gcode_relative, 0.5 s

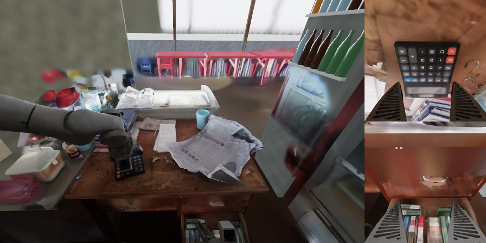R 328 -117 -135, 78 1 -62, 1 -100 0, 119. L 540 270 38, 51 19 -84, -36 93 -1, 119. Base. Camera 44 25 551, 84 -1 -54, -1 -100 1

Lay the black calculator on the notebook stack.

T1 G91 G1 X-0.1 Y0.2 Z0.3
T2 G91 G1 X1.2 Y1.4 Z-9.7 A0.0 B0.4 C-0.3 S119.8
